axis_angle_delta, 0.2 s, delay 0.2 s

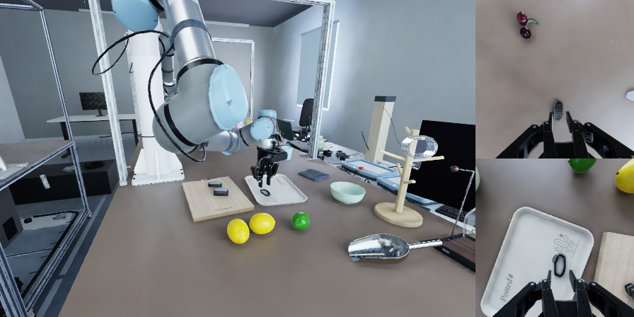R 448 -405 49, 0 0 -100, -97 -22 0, 42. L 379 441 46, 0 0 -100, 86 -51 0, 33. Camera 49 -1247 464, 29 91 -31, 95 -31 0

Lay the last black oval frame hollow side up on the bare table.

right position: -0.2 0.2 -2.8; gripper: 4.2
left position: 0.0 0.0 0.0; gripper: 3.4
